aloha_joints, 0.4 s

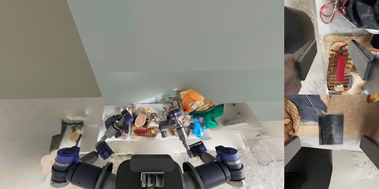R joints 126 -87 -95 -82 9 117 13, 453 -218 94, 0 0 -100, 16 -99 0, 86. L joints 50 96 -58 -90 -21 124 -146, 430 167 170, 0 0 -100, 100 -1 0, 44. Camera -108 40 1339, 65 -1 -76, -1 -100 1
[0.870, 1.680, -1.010, -1.565, -0.368, 2.165, -2.556, 0.48, 2.199, -1.510, -1.664, -1.432, 0.155, 2.042, 0.220, 0.95]

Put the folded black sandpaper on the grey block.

[0.870, 1.680, -1.010, -1.565, -0.368, 2.165, -2.556, 0.47, 2.133, -1.505, -1.682, -1.335, 0.156, 1.874, 0.207, 0.94]
